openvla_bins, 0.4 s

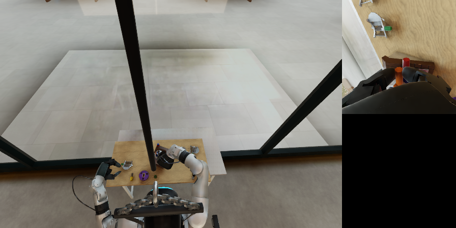R -23 272 948, 5 7 100, -32 95 -5, 12, tips -25 70 123, -24 89 121, -58 39 54. L -292 312 871, 84 13 52, -20 -83 52, 20, tips 13 66 125, 12 89 123, 46 35 50. Camera 1056, 1 -66 -75

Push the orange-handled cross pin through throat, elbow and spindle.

128 128 128 128 128 128 77 127 124 129 127 130 129 128 128 128 128 128 128 128 128 128 70 128 128 128 128 128 128 128 128 128
